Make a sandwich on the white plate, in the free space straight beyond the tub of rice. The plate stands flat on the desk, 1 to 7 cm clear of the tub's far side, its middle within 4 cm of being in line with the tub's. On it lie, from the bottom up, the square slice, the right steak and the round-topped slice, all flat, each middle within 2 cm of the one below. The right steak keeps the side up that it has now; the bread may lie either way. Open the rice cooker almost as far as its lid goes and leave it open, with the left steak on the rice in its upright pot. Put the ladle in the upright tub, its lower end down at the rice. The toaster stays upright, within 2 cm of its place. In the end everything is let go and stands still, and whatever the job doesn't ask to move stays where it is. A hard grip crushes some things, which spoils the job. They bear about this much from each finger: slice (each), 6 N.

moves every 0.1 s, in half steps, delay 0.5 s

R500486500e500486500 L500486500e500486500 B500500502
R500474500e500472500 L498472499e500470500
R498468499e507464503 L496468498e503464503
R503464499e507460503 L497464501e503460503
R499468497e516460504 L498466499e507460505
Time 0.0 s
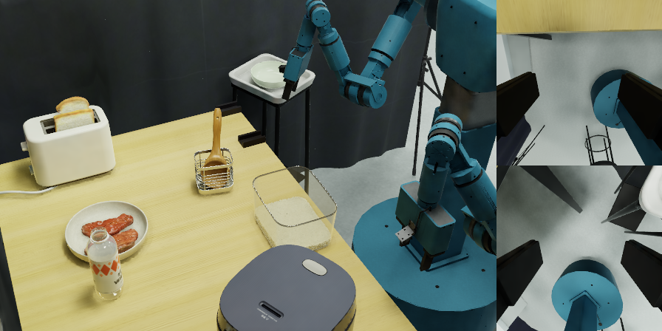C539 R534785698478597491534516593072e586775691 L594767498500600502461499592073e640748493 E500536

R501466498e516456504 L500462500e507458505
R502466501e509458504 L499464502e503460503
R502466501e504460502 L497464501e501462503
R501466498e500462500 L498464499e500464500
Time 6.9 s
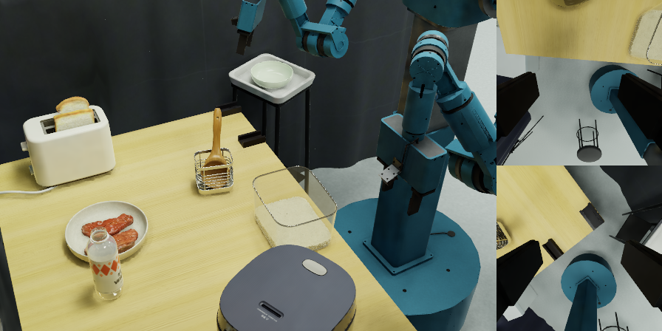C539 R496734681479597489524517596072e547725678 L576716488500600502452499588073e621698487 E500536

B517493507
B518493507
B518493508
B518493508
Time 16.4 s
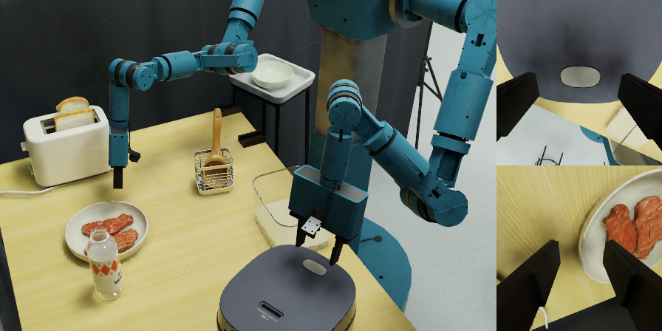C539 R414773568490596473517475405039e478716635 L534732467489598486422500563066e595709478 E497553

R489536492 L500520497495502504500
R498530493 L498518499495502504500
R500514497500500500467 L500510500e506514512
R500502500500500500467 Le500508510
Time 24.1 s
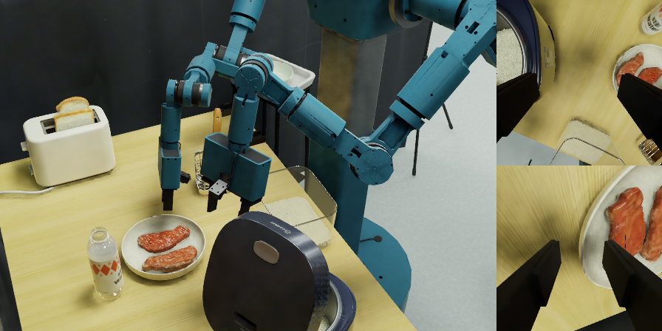C539 R448778553491596474518476405038e477720643 L488729490484597481423500564072e562697495 E497553

R480520493
R478532489499502502494
R476542485499502502494e477486498
R486536489500500500495e477486498
R490528493
R498516496500500500468
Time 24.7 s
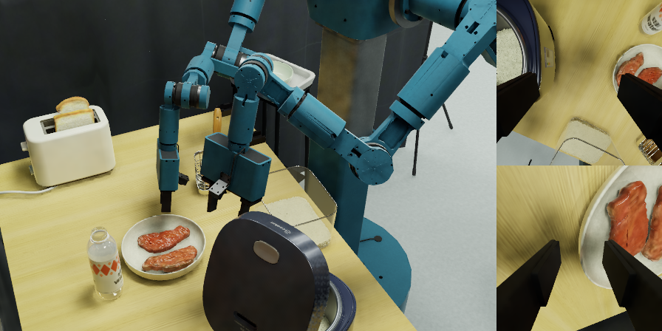C539 R446780552491596474518476405038e476719642 L488729490484597481423500564072e562697495 E497553

R500504500500500500469
R500500500500500500481
R500498500500500500492
R500500500500500500492
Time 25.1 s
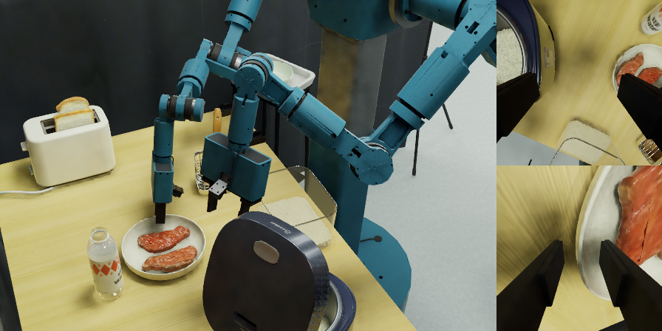C539 R442787550490596473517475405032e473717642 L488729490484597481423500564072e562697495 E497553

R500500500500500500492
R499484502
R500468500
R500462500
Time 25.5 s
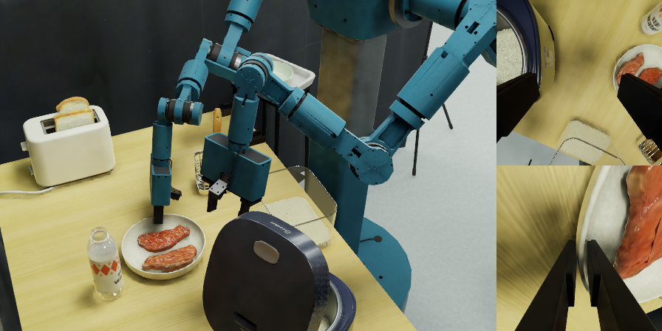C539 R441789550490596473517475405009e473717641 L488729490484597481423500564072e562697495 E497553

R500462500e474488505
R500478497e476490505
R497496500
hold
hold
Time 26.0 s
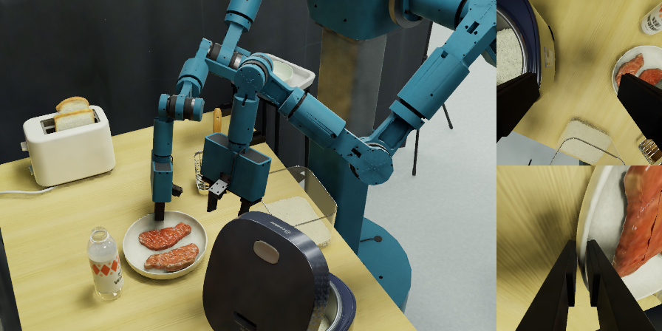C539 R442785550490596474518476405008e472717641 L488729490484597481423500564072e562697495 E497553

hold
hold
R516498499
R532500497500498500492
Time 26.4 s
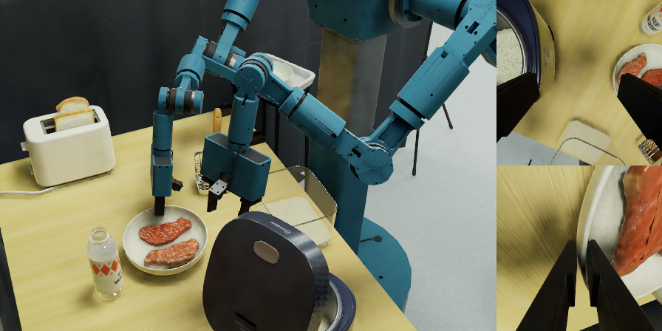C539 R443781549491596473518475405008e470716642 L488729490484597481423500564072e562697495 E497553

R567500490500492500492
R597500487501490498492e528512499
R598502488501490498492e527508497
R590504489500490500492
R555520493
R524536498
R507534500e490498503
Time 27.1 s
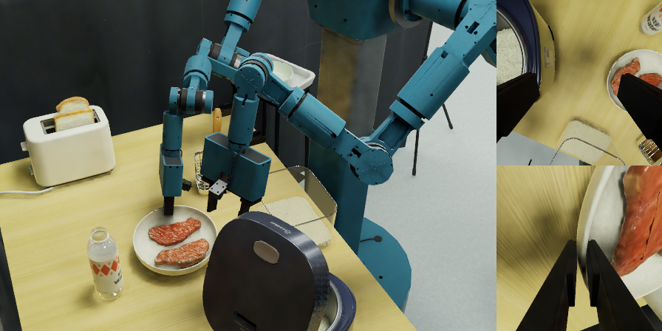C539 R452781549491596474520476405008e473718642 L488729490484597481423500564072e562697495 E497553

R503532502e482494504
R499516502502498501524
R499502502502500501524
R500500500500500500516
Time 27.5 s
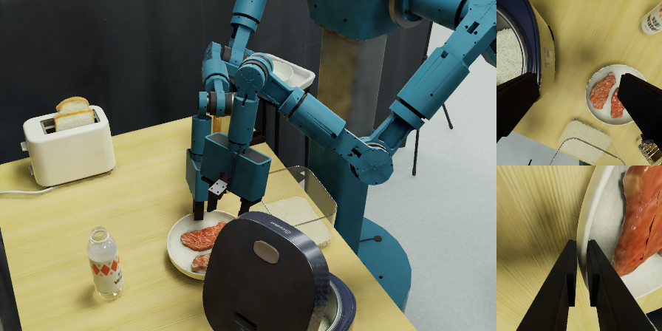C539 R468785547493596473525475406008e479719641 L488729490484597481423500564072e562697495 E497553

Re489496502
Re489496502
hold
hold
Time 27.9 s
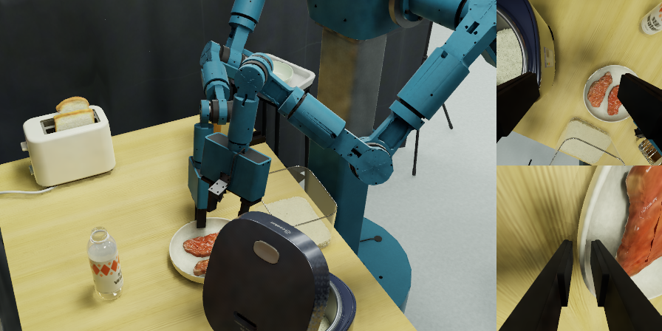C539 R469788546493596473525475407031e477719642 L488729490484597481423500564072e562697495 E497553

hold
hold
R500484503 L497510510500502500500
R502470507 L496520519500506500500
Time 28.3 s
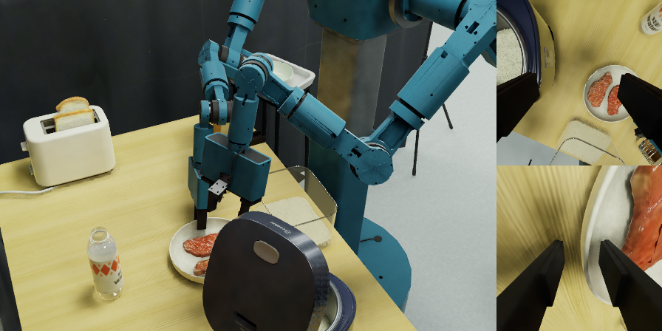C539 R469789546493596473525476406031e477719642 L488729490484597481423500564072e562697495 E497553

R505442521500498500500 L491538536499510502500
R508416533500494500500 L489554549499514502500
R512408554504468501500 L488562556497516500500e511528516
R514412578512442501500e434482526 L487562558497516500500e511526518
R514414585513436502500e432476524 L488562556499516502500
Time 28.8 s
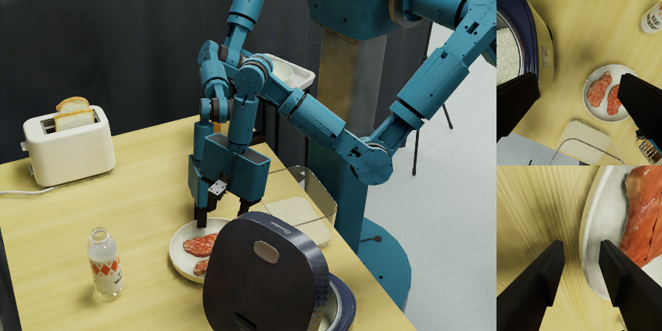C539 R469787547493596473526476406031e475719642 L488731491484597481424500565072e562699496 E497553

R512416588512436504500 L488562556499516502500
R515422594513436502500 L490562557497516500500
R514426595512436504500 L490562557499516502500
R515436601510438507522 L488562556500516500500e510534547
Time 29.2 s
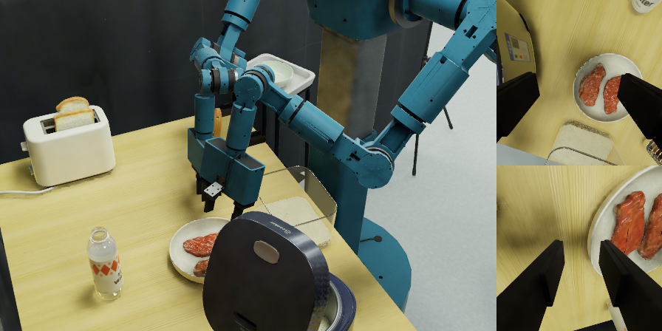C539 R472770557498597476543479412031e469718646 L485742502480596481431500573072e564704500 E497553

R517444607510438510522e488500516 L490560554497516500500e508534556
R518452600508442509511e499506512 L492544544499510502500
R520462590508446506500 L496528529500506500500
R512474561505462506500 L497512510
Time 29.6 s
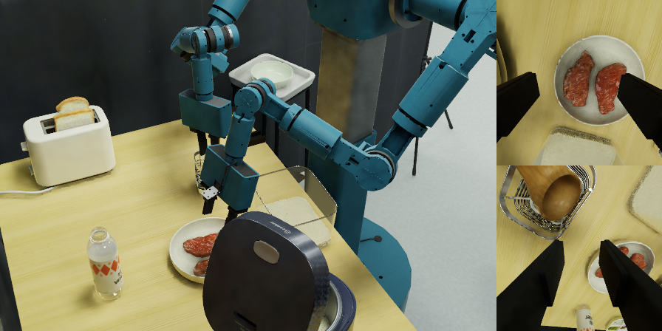C539 R476752578505599488581489442031e457713650 L482755514476596482441500580072e566710506 E497553

R505484536502480504500 Le503510520
R504492518502490501500 Le504510518
hold
hold
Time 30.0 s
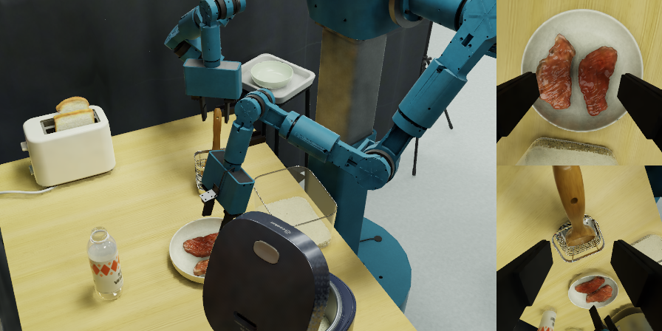C539 R479741600502600497599497484053e453712653 L480766524474595484448500586072e568716514 E497553

hold
hold
hold
L494508491500502500481
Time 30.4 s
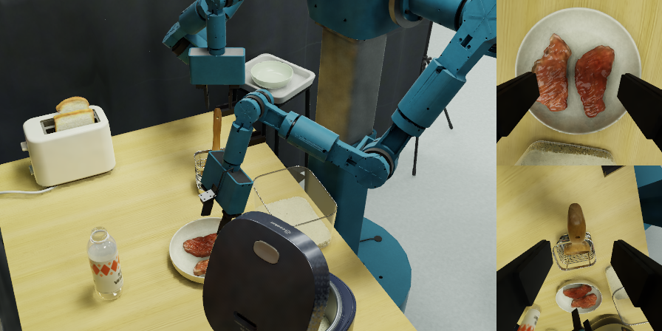C539 R480738608500600499600500499053e452712654 L479767524473595484450501586072e568717516 E497553

L489514482500502500481
L478526459500504500491
L468538442501506498500
L468542436501504498500
L468542436500504500500e488480486
R496518502500494500500 L483540460
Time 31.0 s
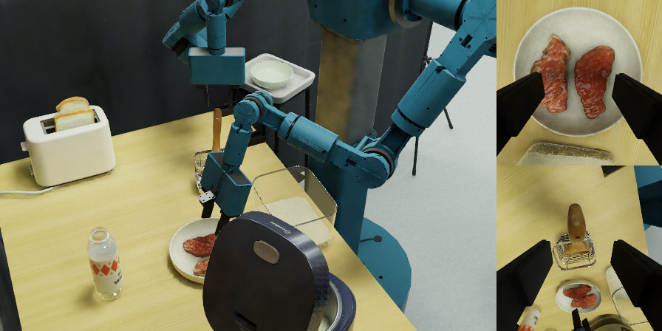C539 R480738608500600499600500499053e452712654 L478769523473595484450500587056e567716515 E497553

R493534502500486500500 L495544484
R492546504500486500494 L502538497
R494556505500490500495 L508534503
R495550506503496500495e517528530 L509528504
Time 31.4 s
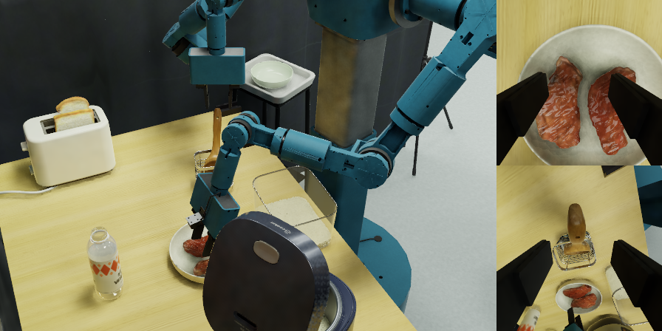C539 R480738608500600499600500499053e451712655 L471777512473595486454500589055e566714512 E497553

R499538504e525528521 L508522503
R504520501500500500460 L504512501500502500460
R502504501500500500460 L502502501500502500460
R500500500500500500466 L500500500500500500460
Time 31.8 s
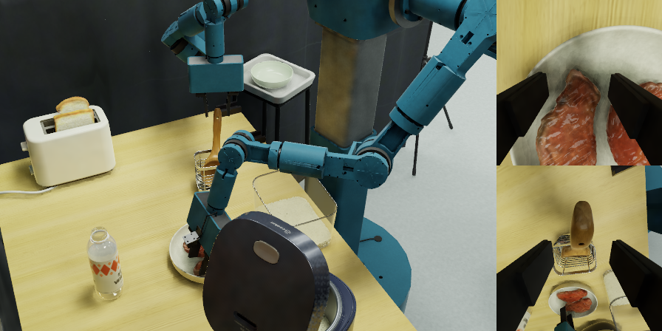C539 R479745608501600498600500508050e450714660 L470785508473595486454500589054e566713512 E497553

R500500500500500500477 L500500500500500500460
R500500500500500500477 L500500500500500500460
R500500500500500500477
R500484500 L500484500
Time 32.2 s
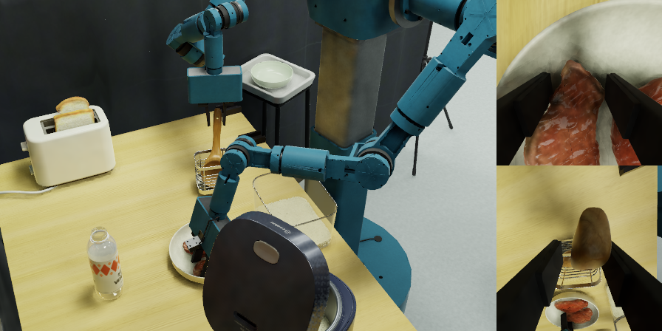C539 R478752608500600500600500508029e453718664 L471789509473595486455500589047e567715513 E497553

R500468500 L500466500
R501440498 L500436500
R500414497e513480442 L500410500
R500406497e510472436 L504392501
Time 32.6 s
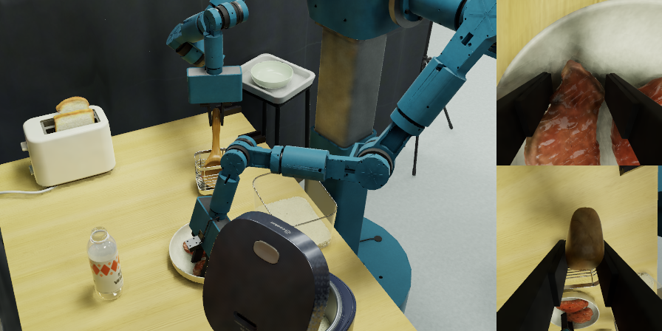C539 R478752608500600499600500508024e453718664 L471789509473595486455500589046e567715513 E497553

R502406497 L506380505
R499432494 L508384506
R502456494 L509388504
R500478497e462462497 L506422502
